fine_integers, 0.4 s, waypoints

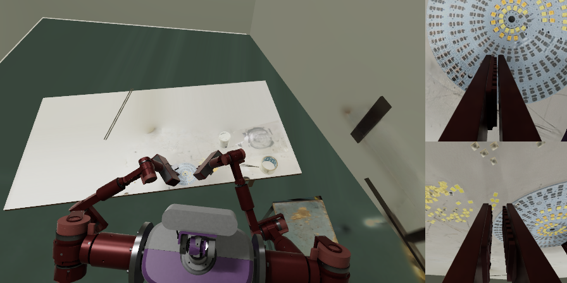R 498 70 24, 25 44 -86, -86 50 0, 7. L 449 189 18, 27 -33 -91, -77 -64 0, 0. Camera -92 -26 1171, 56 3 -83, 10 -99 3
49835,6966,2387,-13233,23026,3647,691,44876,18873,1783,26256,-12292,5789,0

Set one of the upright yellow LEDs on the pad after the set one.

49778,6773,2028,-13290,22986,3629,620,44801,18968,1588,26263,-12267,5790,0
